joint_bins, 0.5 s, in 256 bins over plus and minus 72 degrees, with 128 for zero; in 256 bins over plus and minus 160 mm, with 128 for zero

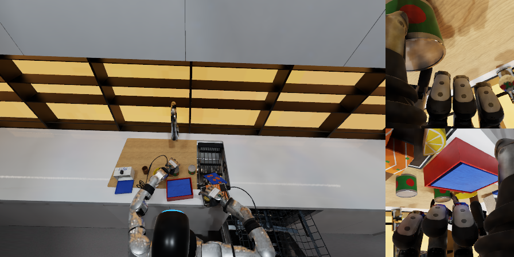R joints 0 -93 14 -18 -1 -33 -3, 242 -124 119, -1 54 -84, -74 -57 -36, 57, tips -11 -60 143, -11 -133 145, 3 -82 91, 19 -84 92, 32 -91 84. L joints -69 32 -56 42 41 -12 -21, 455 59 48, 14 -7 -99, 86 -49 15, 52, tips -7 70 140, -6 136 142, 6 89 85, 19 95 85, 32 100 78. Camera -66 -42 963, 71 -1 -71, 1 -100 3

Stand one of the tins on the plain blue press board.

128 128 128 128 128 128 128 188 128 128 128 128 128 128 128 128 128 128 128 128 128 128 128 128 141 136 87 120 136 104 116 128 128 128 128 128 128 128 128 128 128 128 128 128 128 128
